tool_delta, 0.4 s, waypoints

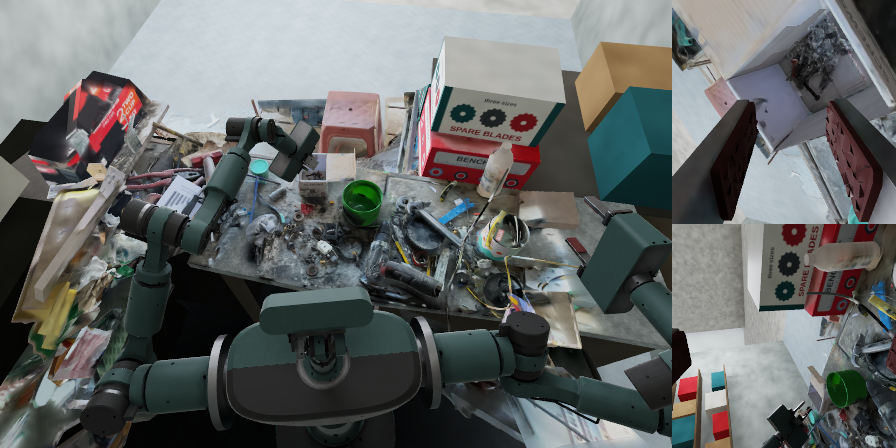R 439 596 349, -7 35 93, 4 94 -35, 86. L -93 844 706, 23 88 41, -55 47 -69, 29. Camera 983, -1 86 51, 100 2 0

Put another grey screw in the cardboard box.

R500500500 L503522445501499500557
